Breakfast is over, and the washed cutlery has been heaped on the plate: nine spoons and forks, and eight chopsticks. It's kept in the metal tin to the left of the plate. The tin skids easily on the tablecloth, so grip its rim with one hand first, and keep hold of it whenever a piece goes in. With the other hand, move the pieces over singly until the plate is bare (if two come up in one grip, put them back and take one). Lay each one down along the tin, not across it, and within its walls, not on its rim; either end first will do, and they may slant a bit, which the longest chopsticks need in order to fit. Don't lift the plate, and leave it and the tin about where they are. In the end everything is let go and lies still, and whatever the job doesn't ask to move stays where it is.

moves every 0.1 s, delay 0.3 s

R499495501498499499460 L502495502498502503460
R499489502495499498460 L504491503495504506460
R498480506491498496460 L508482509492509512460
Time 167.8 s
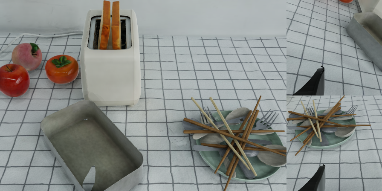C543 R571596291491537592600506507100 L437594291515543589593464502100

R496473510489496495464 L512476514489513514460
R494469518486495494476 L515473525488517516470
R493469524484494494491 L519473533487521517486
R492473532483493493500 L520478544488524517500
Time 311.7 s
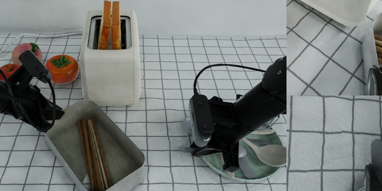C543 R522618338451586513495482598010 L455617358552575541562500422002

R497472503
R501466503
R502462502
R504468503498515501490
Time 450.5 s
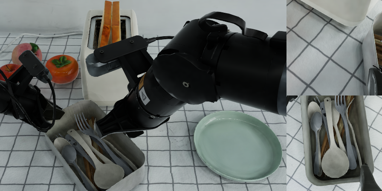C543 R491588328472585544583499556018 L455617358552575541562499422002

L499500500500500500515
L499500500500500500515
L499500500500500500511
L498493503
L497491504
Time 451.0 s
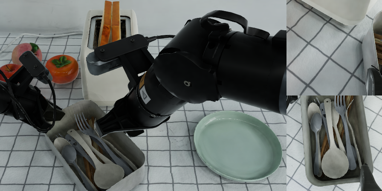C543 R492588329472585544583499556018 L456619357552576539561498421015

L497491505
L496482504
L495472503
L494464503
L495456503503499499500
L495451503504499498500
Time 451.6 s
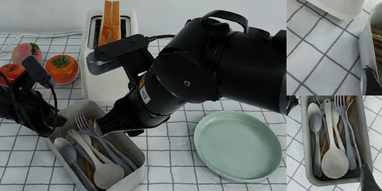C543 R492588329472585545583499556018 L456619356551577537561499420016

L494450502503498498500
L491450495502494499500
L487449488501490500500
L483447480500487501500
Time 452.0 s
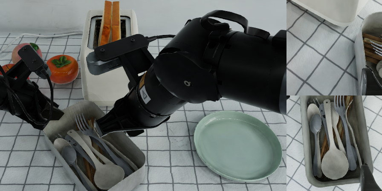C543 R492588329472585545583499556018 L456610355551578537560499420016

L481448473499485501500
L482454474498486501500
L484460477499488501500
L488472487500492500500
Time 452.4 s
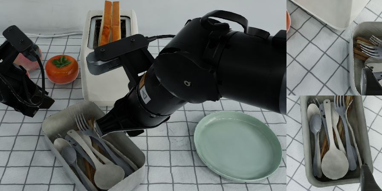C543 R492588329472585545583499556018 L452598349545579541567500426016

L492480494501494499500
L494485499501496498500
L495486500502497498500
L496486501502497498500
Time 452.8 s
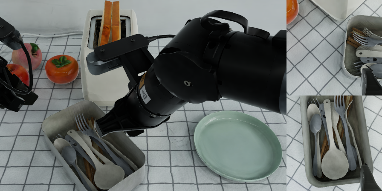C543 R492588329472585545583499556018 L449591344540582542573500431016

L496486501502497499500
L496485501502497499500
L496485501503497498500
L496485502503498498500
